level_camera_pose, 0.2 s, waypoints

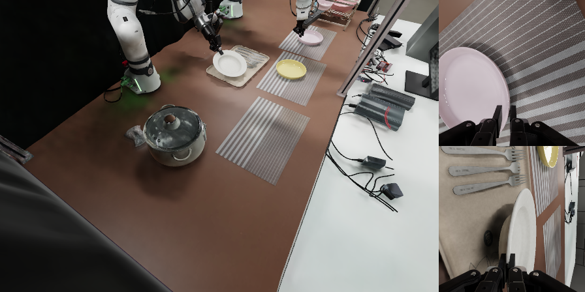R 12 675 1121, 53 54 -66, 35 -84 -41, 6. L 576 698 1387, 31 93 19, -81 36 -46, 14. Camera 762, 0 84 55, 100 0 0
R503669530553554434535416459006 L644674597531593519419536454014

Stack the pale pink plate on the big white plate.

R505667532554553435534415460000
